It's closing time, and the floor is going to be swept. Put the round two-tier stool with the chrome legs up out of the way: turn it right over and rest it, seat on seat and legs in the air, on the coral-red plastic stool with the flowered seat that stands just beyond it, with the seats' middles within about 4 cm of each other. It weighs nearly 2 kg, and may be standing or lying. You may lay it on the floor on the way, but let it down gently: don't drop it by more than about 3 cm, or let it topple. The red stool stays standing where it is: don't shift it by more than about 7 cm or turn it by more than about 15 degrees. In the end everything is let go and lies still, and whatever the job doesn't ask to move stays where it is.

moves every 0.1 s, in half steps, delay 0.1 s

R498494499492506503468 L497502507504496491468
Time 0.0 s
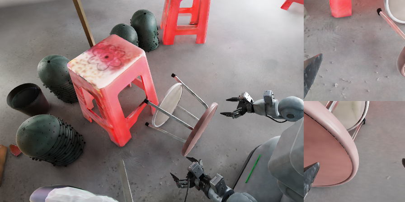C556 R592703380430560540552503586102e719625311 L525701303445558560574501567102e619627191

R496486498482510508468 L495504513508494482468
R494476500476514512476 L486500523512490477477e478526511
R496474500473516513493e502498501 L483502525514488476494e471530512
R496474500471518514500e505496509 L481504529514488476500
R495474502471516512500 L481512529513486473500
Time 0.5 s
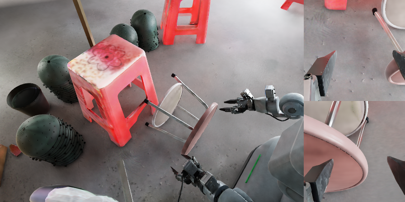C556 R591699379429561535561528575071e719625309 L523703308453563562566478572071e615633195

R492472503471514512500 L478512532516484472500e471538527
R491472505471514514500e504502512 L475514533516484472500e461536521
R488472508472514515500e510500528 L477522534515484474500
R490476509473512513500 L476524538517482475500
R488476508473510513500 L474530537518480473500e470538535
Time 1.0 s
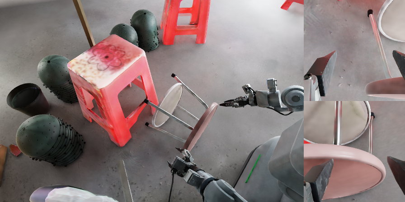C556 R589693378426562527564552557071e719626311 L520707316460565565548455575071e611641202

R486478512475510513500e505506530 L471532538517480475500e458534528
R483480515478508512500e514504551 L475540544516484476500
R484486513478504511500 L478544549520482473500
R481492516481500509500 L479550550519484475500e461530536
R479496519484498508500e505512567 L478554549520486478500e447524524
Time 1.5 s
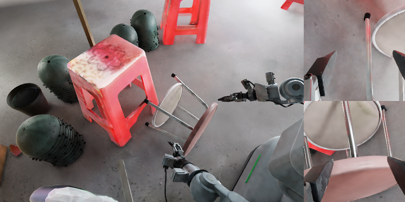C556 R584688380420558517560570539071e719628317 L514716327464562570522433571071e606650213

R484498517490498504500e515498578 L488546534512492486500
R481508514494492500500 L498546536512500486500
R471510514494488500500 L504550547518504482500e436514508
R471508518496490498500e497504592 L501550539516504483500e428510503
R468510519502486496500e497496611 L512554533511514483500
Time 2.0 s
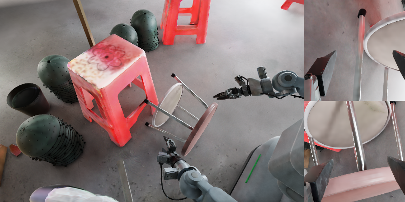C556 R578688384418557508555575535071e718631333 L511726338470555578508420560071e593655218

R469518513506482492500 L524548536513520484500
R476514512503488493500 L514536523509514489500e432500502
R476510510502490494500e488488582 L517530516505516489500e429494494
R479512509505488493500e492478594 L524526516504522491500
R481514509508488492500 L520520515506520492500
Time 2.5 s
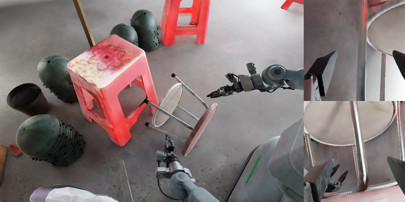C556 R572691386421561500555572543071e716631354 L516735345489550586507414551071e577655219

R486510503504494495500 L512516507503512493500
R490506504504496495500e492478555 L511514505500510494500e451490497
R492508503504494495500e494470567 L512508507502512494500e444486494
R492508503504492495500 L513510505501514498500
R491508501502494496500 L515510506500512496500
